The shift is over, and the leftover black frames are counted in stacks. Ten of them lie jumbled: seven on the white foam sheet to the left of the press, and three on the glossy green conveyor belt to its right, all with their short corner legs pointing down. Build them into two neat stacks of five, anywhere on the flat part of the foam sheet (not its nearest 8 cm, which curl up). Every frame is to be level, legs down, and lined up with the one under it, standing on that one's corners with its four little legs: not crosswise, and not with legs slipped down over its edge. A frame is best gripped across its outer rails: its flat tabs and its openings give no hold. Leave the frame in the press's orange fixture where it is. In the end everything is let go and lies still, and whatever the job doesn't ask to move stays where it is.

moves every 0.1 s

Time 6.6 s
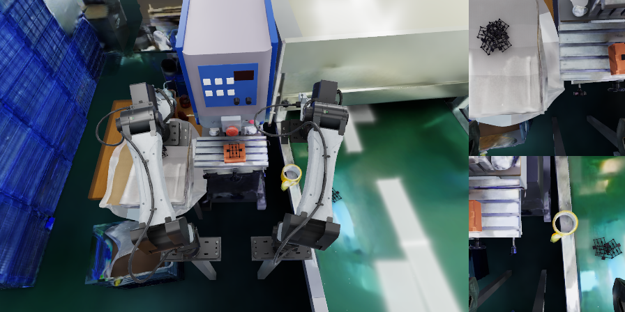C559 R547661363499588547600501500098 L447658361499588548600502499098

L497504504500500500484
L495509507500500500484
L488520516499497501491
L482530523499496501500
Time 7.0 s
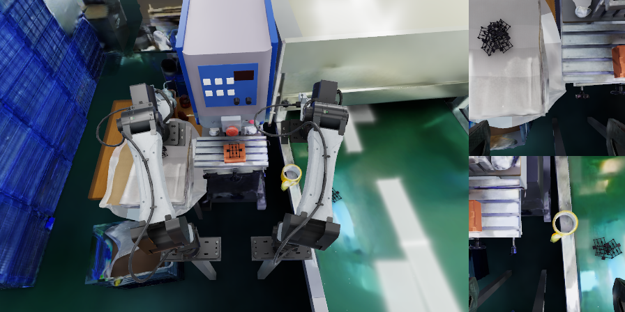C559 R547661363499588547600501500098 L446661363498588547600502500083

L474540534498489503500
L467546542499483505500
L463550549499478507500
L460551552500475508500
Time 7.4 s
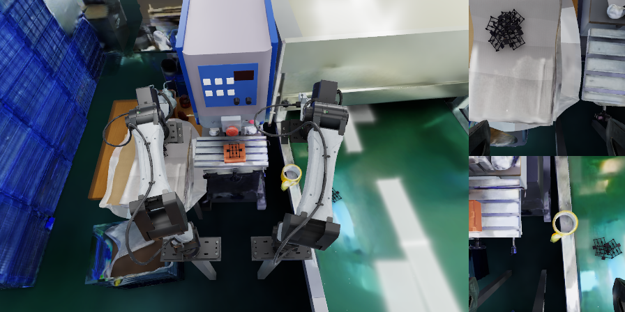C559 R547661363499588547600501500098 L437678375489591541599506514083

L458550553500472509500
L458550552500471509500
L459550551499471509500
L459549550499471509500
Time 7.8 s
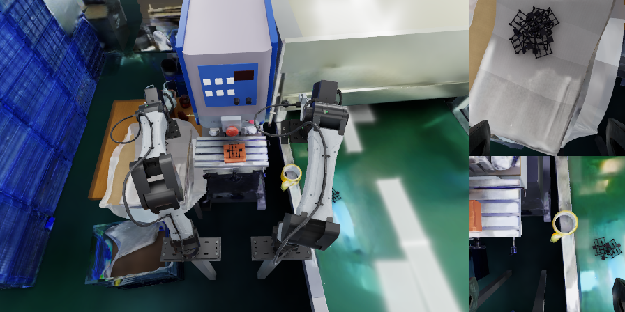C559 R547661363499588547600501500098 L426698390473592529591515538083

L459545551500471509500
L460543550500471509500
L462546546498471508500
L463551540496471508500
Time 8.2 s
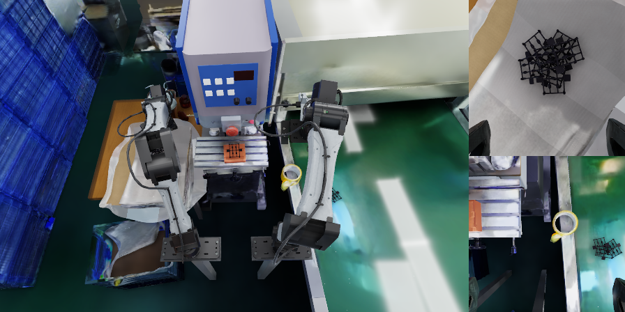C559 R547661363499588547600501500098 L414715409461590518577521560083

L468553529495474506500
L474553518493477505500
L481545507493483504500
L485539501494488503500
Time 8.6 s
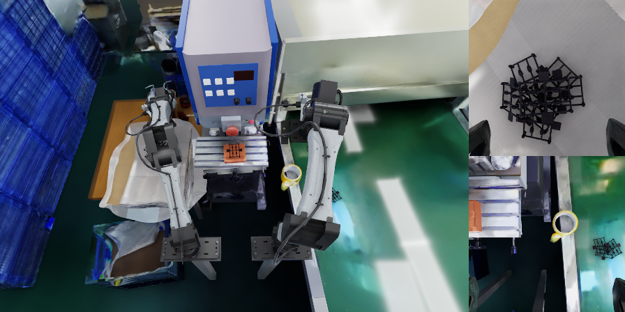C559 R547661363499588547600501500098 L408733420456589509564525573083

L489528494495493502500
L491521492496495502500
L492512492497496502500
L494508493497497502500
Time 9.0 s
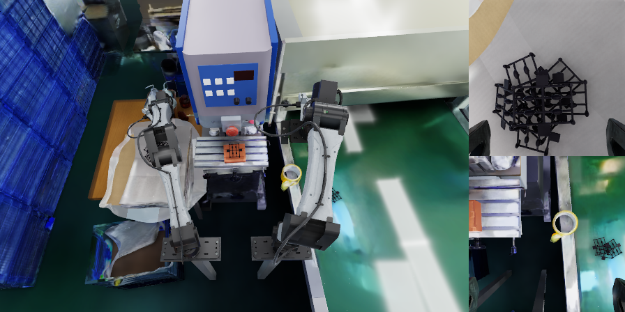C559 R547661363499588547600501500098 L407737420455589506561525575083

L495508492496498502500
L495508491496498502500
L495508491496498502500
L496509491495498502500
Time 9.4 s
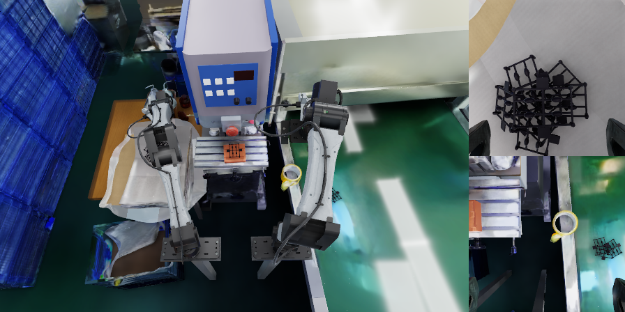C559 R547661363499588547600501500098 L406737420454589506561526575083

L496509491495498501500
L498508492496498500500
L499502495
L499495499
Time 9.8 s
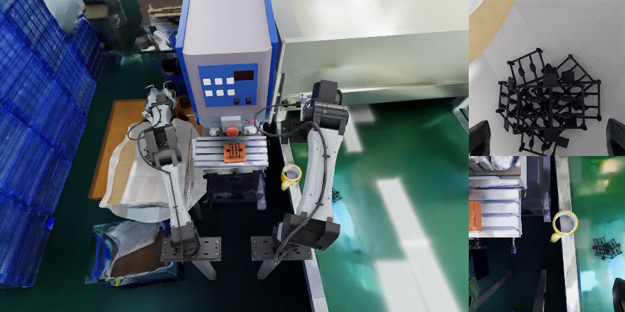C559 R547661363499588547600501500098 L405741418454589502559529575083

L500494501
L500494502
L500494503
L500495503
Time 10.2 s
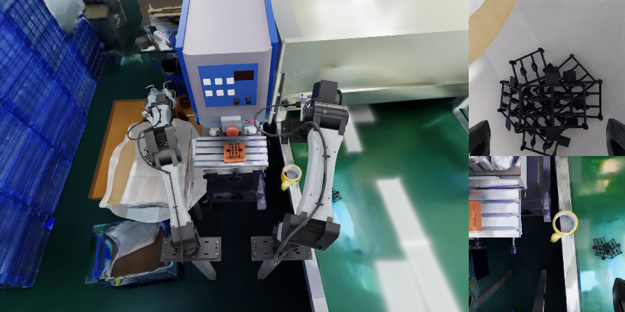C559 R547661363499588547600501500098 L405740418454589502559529575083

L500496502
L501498501
L501498501
L501498501
L501498501
L501498501
L500498501
L500498501
L501498501
L501498501
L500498501
L500501500
L500503499
L500511497499500500500
L500518494498500500500
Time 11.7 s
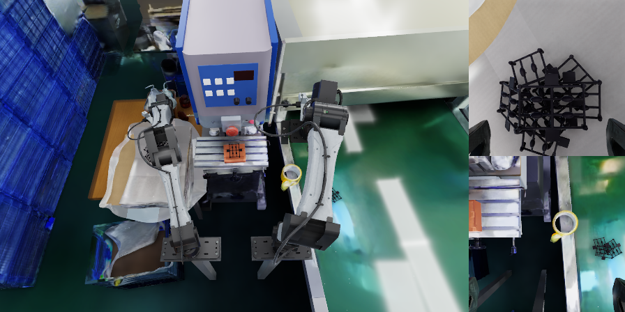C559 R547661363499588547600501500098 L405741418454589502559529575083

L499522494497500500500
L499525494496500500500
L499524496497500500500
L499526495496500500500
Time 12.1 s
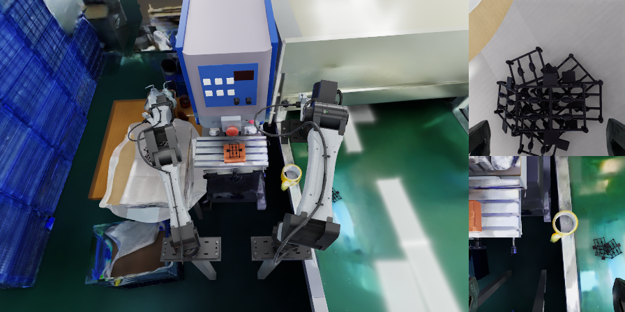C559 R547661363499588547600501500098 L405742418454589502559529575083

L499525494496500500500
L499525493496500500500
L499523493496500500500
L500522493495500500500
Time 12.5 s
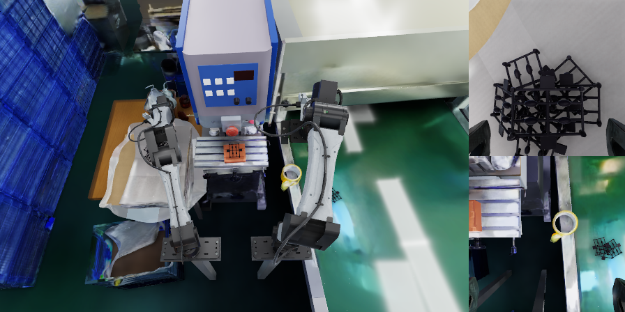C559 R547661363499588547600501500098 L405743418454589503559529576083

L500522492495500499500
L500521492495500499500
L500518493496500500500
L499511495
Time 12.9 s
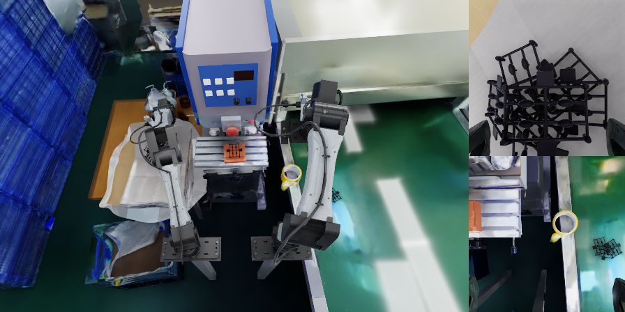C559 R547661363499588547600501500098 L405748417454589499559531574083

L499504497
hold
hold
hold
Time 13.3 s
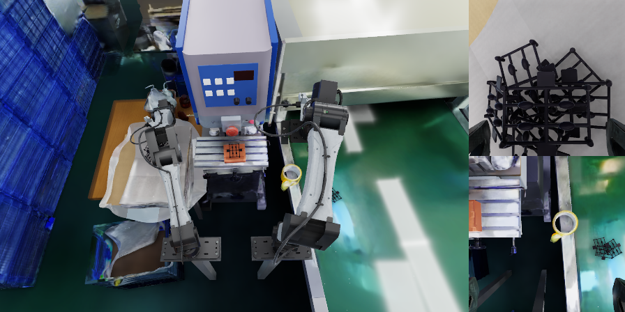C559 R547661363499588547600501500098 L405748417454589500559531575083

hold
hold
hold
hold
L500500500500500500471
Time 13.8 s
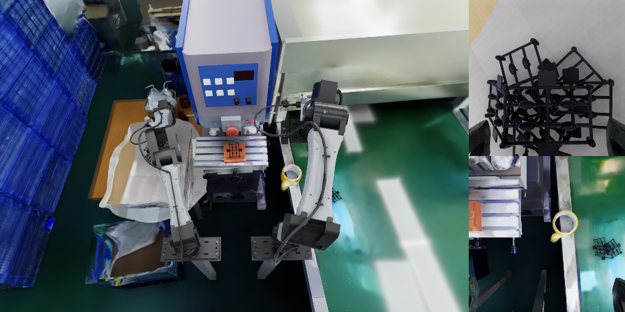C559 R547661363499588547600501500098 L405748416454589499559531575077

L500500500500500500471
L500500500500500500484
L500500500500500500493
L500500500500500500493
L500500500500500500493
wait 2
L499493502501500500490
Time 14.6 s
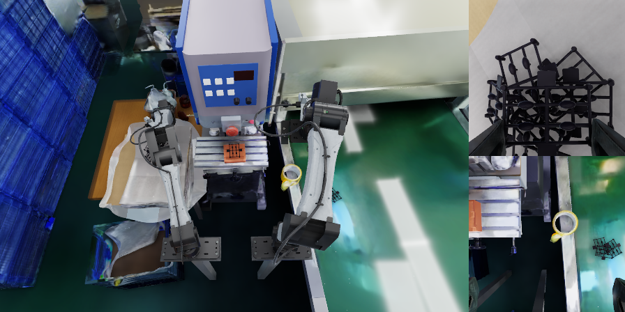C559 R547661363499588547600501500098 L405749416454589499559531575062

L499487504503500500490
L499473504504500501490
L499459504505500501490
L498447498506501501490
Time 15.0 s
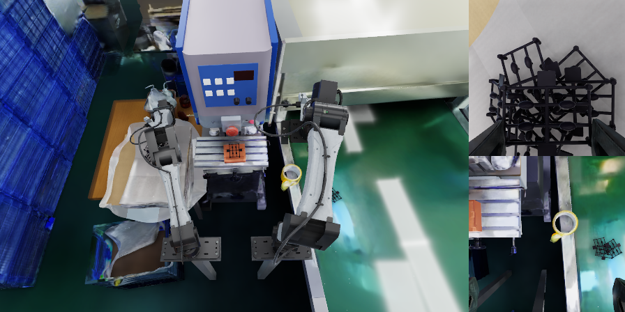C559 R547661363499588547600501500098 L405747416454589499559532574062

L496437493507502501490
L492444484510508501490
L489458480512514500490
L486479473515523498490
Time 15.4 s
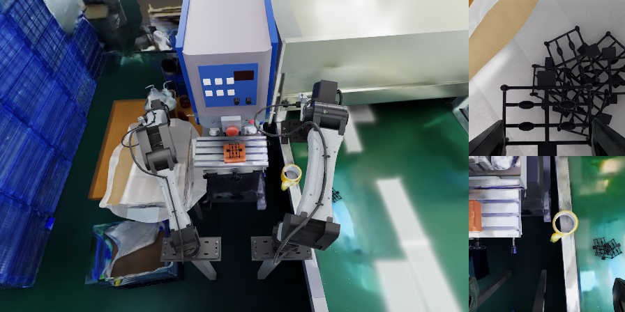C559 R547661363499588547600501500098 L403737404454589502563531571062

L482492477519531496490
L480498480523539494490
L478495486526544494490
L479489496528544495490
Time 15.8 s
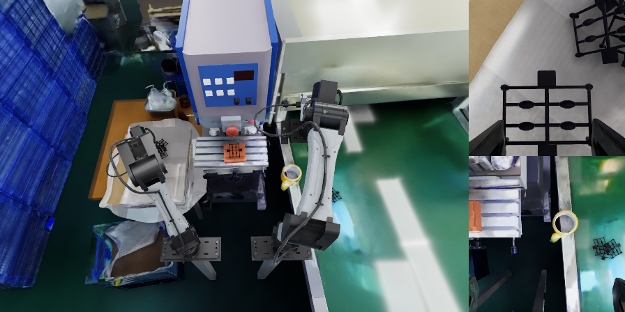C559 R547661363499588547600501500098 L398744384467593516580519556062

L483485502527544496490
L488482508525538498490
L493482508521534499490
L498485511517525500490
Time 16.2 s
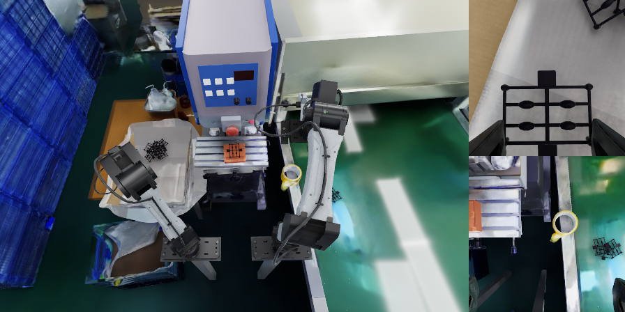C559 R547661363499588547600501500098 L391748374483591538595505531062

L499489513514519501490
L502501515511513501490
L504512516509509500490
L504518514507507498490
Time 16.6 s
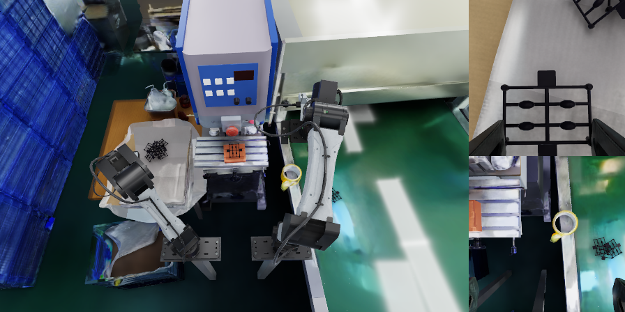C559 R547661363499588547600501500098 L390751375487589544597504522062

L504518512506505498490
L502505513507505499490
L500496514508504500490
L500491514508504500490
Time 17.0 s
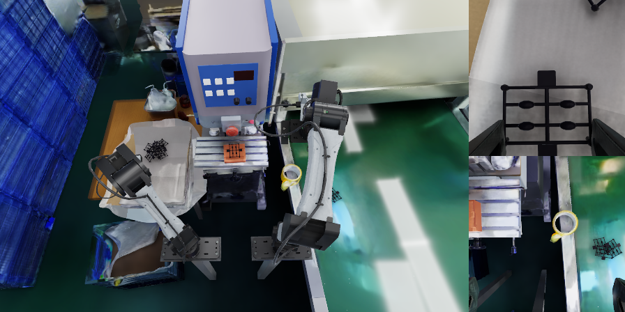C559 R547661363499588547600501500098 L390756374488589543598503521062

L501492513507504500490
L502492512507503499490
L502492512507503499490
L502493511506503499490
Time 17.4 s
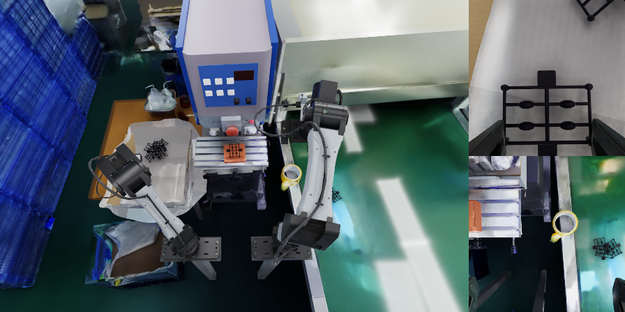C559 R547661363499588547600501500098 L390755376488588546598503520062

L501494508504502500490
L501496505
L500497503
L500498502
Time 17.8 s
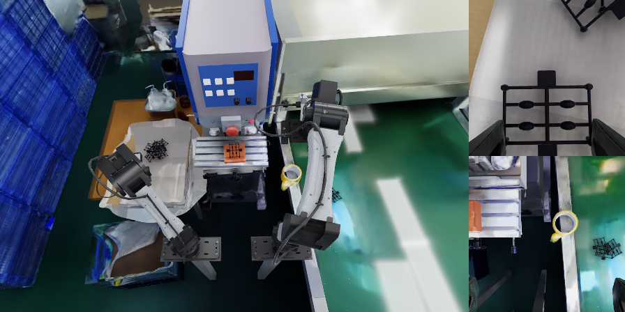C559 R547661363499588547600501500098 L391754377490587549598501518062

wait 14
L499500499
L499502499
L498504499
L498507498
L499508498
L500509498
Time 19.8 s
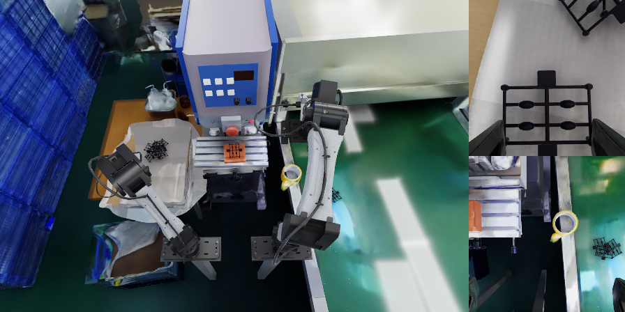C559 R547661363499588547600501500098 L390754378489586550598502518062

L501510497
L502511496
L502511496
L502511495
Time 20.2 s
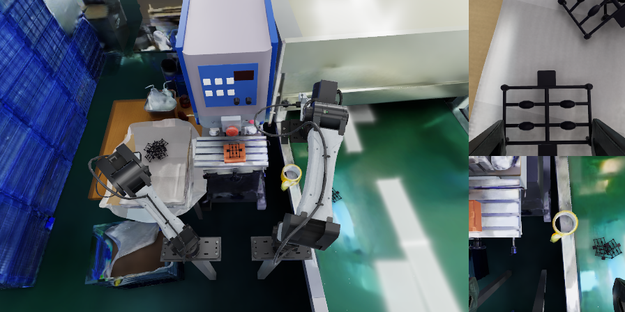C559 R547661363499588547600501500098 L390754378488586550598503518062

L503511495
L503511495
L503509495
L501506497
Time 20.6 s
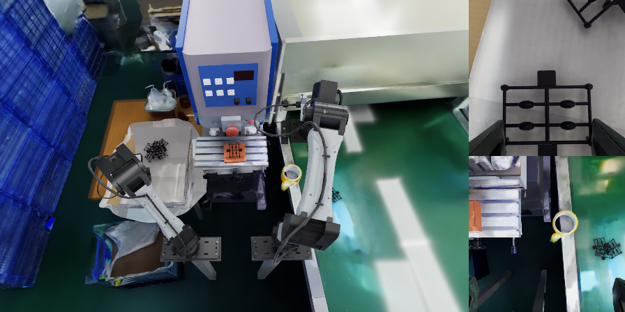C559 R547661363499588547600501500098 L390756377489586549598502518062

hold
hold
hold
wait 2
L500499501500500500521
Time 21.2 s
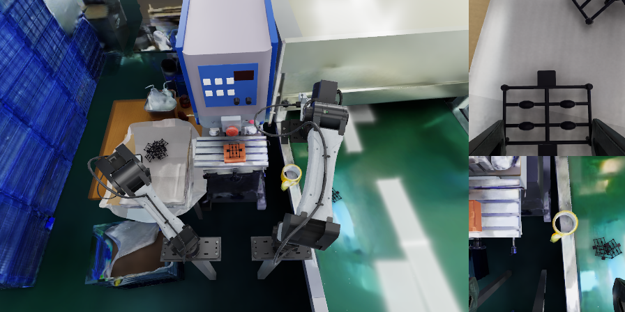C559 R547661363499588547600501500098 L390757377489587549598502518064

L500499501500500500521
L500499501500500500515
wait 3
L497491504501500501500
L495484506503500503500
L496475504502500502500
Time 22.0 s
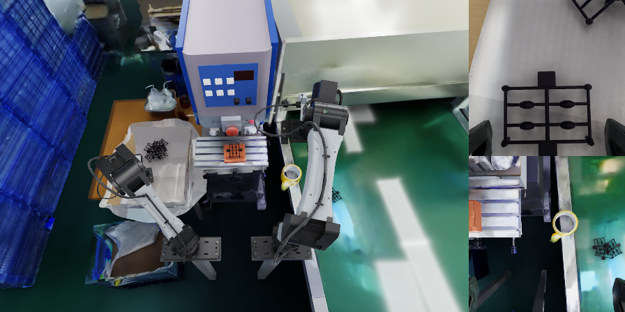C559 R547661363499588547600501500098 L390757377489587549598502518081

L498466503
L499464507502503502500
L500467513502505502500
L502477520503516501500
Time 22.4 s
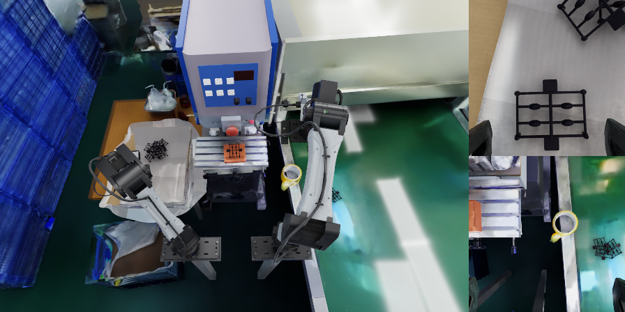C559 R547661363499588547600501500098 L389750378489586550599503516081

L505484525504526500500
L509488534506541499482
L514497537506552497482
L520502534504557495487
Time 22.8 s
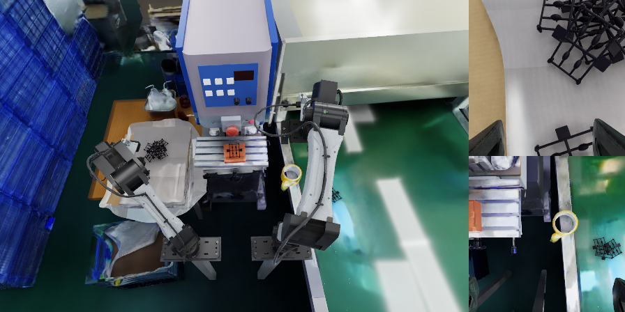C559 R547661363499588547600501500098 L385746391505583555598507481063

L526502529503557494500
L530499521503551492500
L532498514502544491500
L534500507500532490500
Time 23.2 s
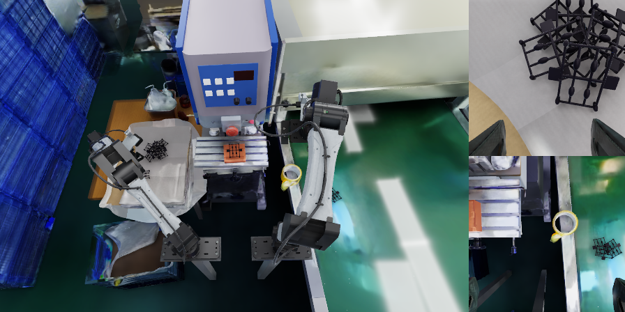C559 R547661363499588547600501500098 L384746401528581551579511439062

L533501503498522490500
L530503498497513490500
L523505496497508491500
L518503496498504492500
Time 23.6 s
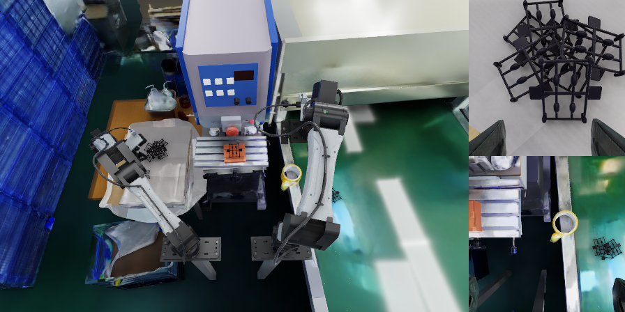C559 R547661363499588547600501500098 L388748402537581545570508429062

L515501497499503493500
L513499498500502494500
L512498499500501494500
L512498499500501494500
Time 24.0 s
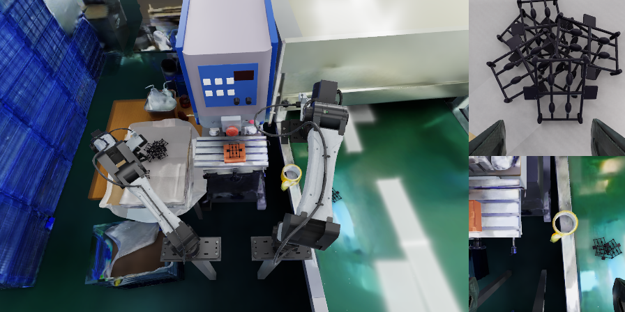C559 R547661363499588547600501500098 L389748401538581544570506428062

L512498499500501494500
L511498499500501495500
L509499499499501496500
L506500500
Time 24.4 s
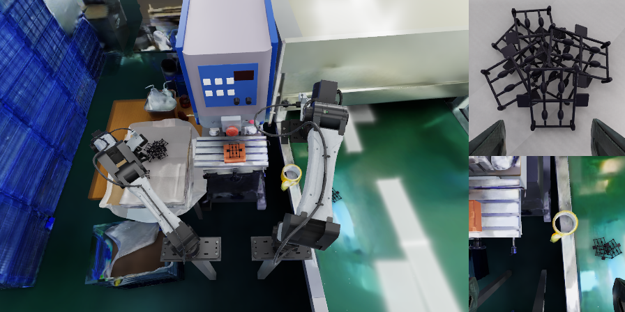C559 R547661363499588547600501500098 L390748401541579544569504428062

L504501500
hold
hold
L497499501
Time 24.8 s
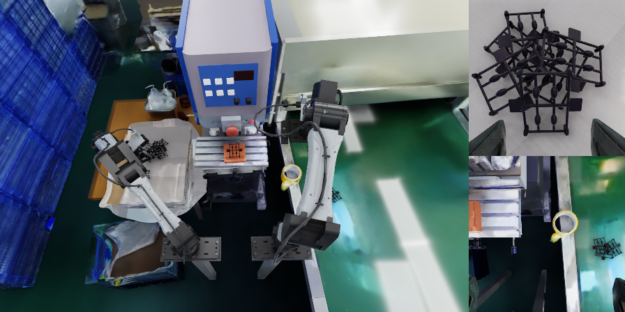C559 R547661363499588547600501500098 L392748401543579543569502428062

L497499501
hold
hold
hold
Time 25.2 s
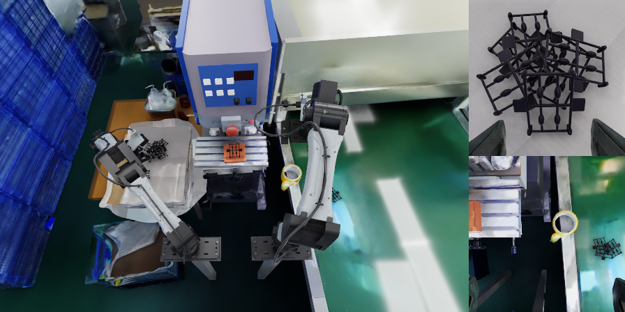C559 R547661363499588547600501500098 L392747402543579544569503428062

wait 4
L500503499
L500505500
L501512500
L501518501
L501521501500500500500
L501522501
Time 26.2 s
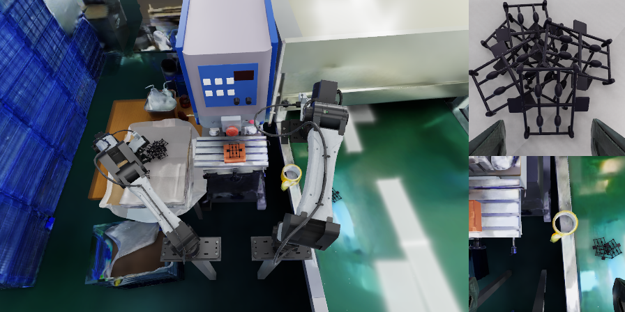C559 R547661363499588547600501500098 L392752401543579543569502428062

L501517501
L501512502
L500506502
L501504502
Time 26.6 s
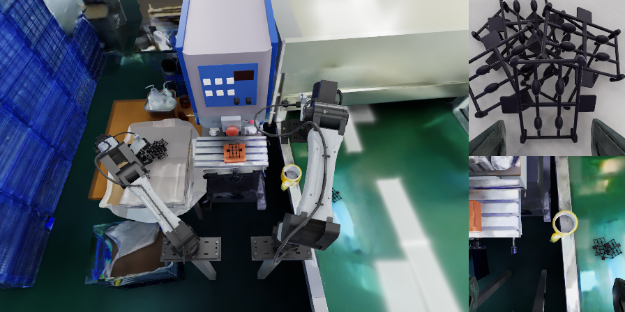C559 R547661363499588547600501500098 L392755402543579543569502428062

L501503501
L502503501
L502503500
L502503500
L502503500
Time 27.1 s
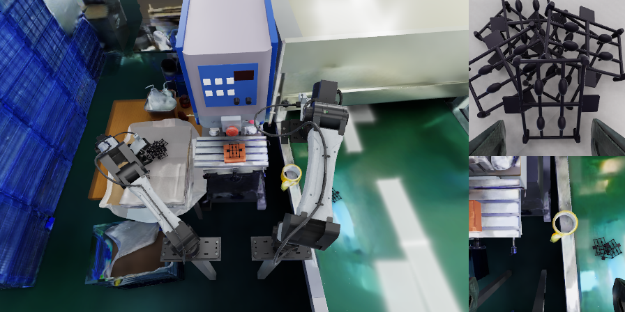C559 R547661363499588547600501500098 L391755402543579544569502428062

L503502500
L502501500
hold
hold
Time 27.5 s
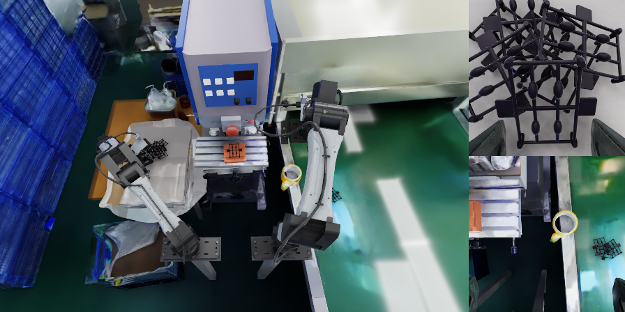C559 R547661363499588547600501500098 L392756402543579543569502427062

hold
hold
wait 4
L499499500500500499472
L499499500500500499472
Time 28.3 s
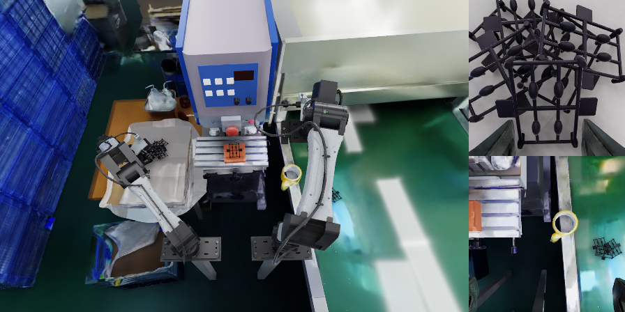C559 R547661363499588547600501500098 L392756402543579543569502427044

L499499500500500499485
L499499501500500499493
L499499501500500499493
L500500501500500500493
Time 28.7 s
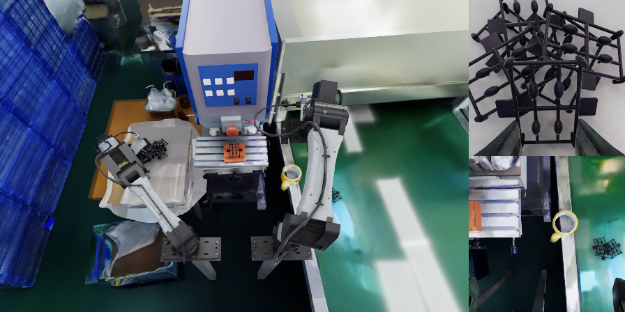C559 R547661363499588547600501500098 L392755402543579543569502427040

hold
L502502499500500499504
L499496500501500500490
L498490502502500501490
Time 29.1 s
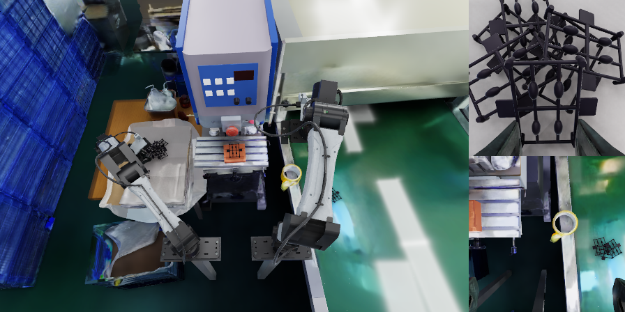C559 R547661363499588547600501500098 L392755402543579543569502427040

L499476503502500502504
L499462502502500502500
L499450501503500502500
L499438501503500503490
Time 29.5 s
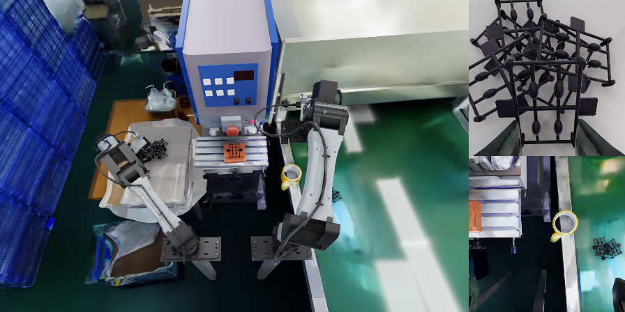C559 R547661363499588547600501500098 L393753401545579542569500427040

L502443499504500504490
L507455495502499504504
L514475486497497507500
L516489482493494510500
